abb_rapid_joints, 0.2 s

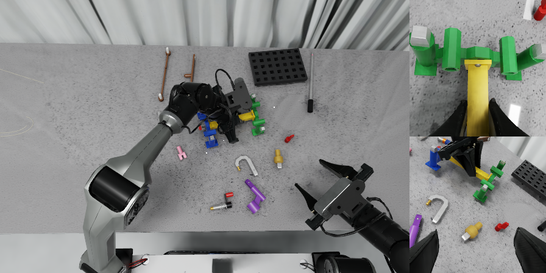R joints -4 35 -35 41 48 -74, 201 -188 160, 73 47 -50, 66 -67 34, 67. L joints -32 118 -102 -28 56 52, 394 -40 47, 17 -58 -80, -96 -28 0, 18. Camera 61 52 740, 37 0 -93, 2 -100 0
T_ROB_R: MoveAbsJ [-3.6,34.9,-34.7,41.2,48.0,-73.6], vmax, fine, tool0;
T_ROB_R: g_MoveTo 67.3;
T_ROB_L: MoveAbsJ [-32.4,118.3,-102.2,-27.8,56.1,51.9], vmax, fine, tool0;
T_ROB_L: g_MoveTo 17.9;

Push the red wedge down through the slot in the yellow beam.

T_ROB_R: MoveAbsJ [-9.7,34.0,-31.4,51.7,48.3,-73.6], vmax, fine, tool0;
T_ROB_R: g_MoveTo 67.2;
T_ROB_L: MoveAbsJ [-32.5,117.8,-102.3,-27.3,57.2,52.0], vmax, fine, tool0;
T_ROB_L: g_MoveTo 0.0;
